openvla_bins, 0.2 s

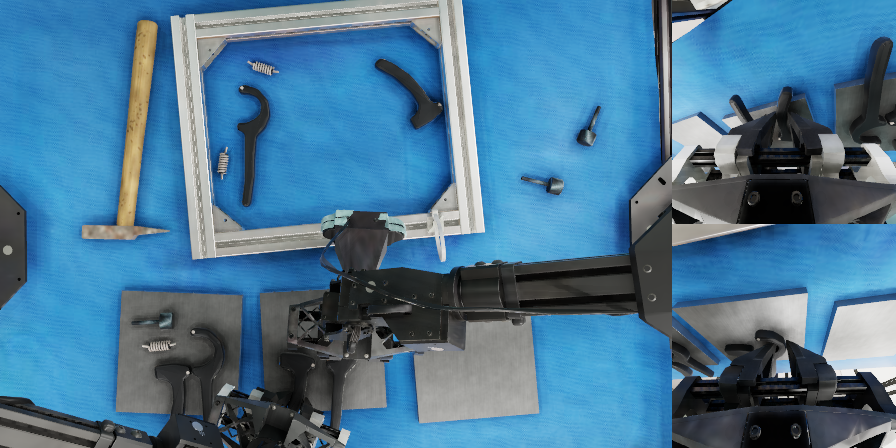R 22 145 799, -1 36 93, 100 4 0, 14. L -51 219 802, 17 -10 98, -94 -33 13, 16. Camera 836, 1 -3 -100

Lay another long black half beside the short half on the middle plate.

127 128 130 128 128 127 0 128 128 128 128 128 128 0
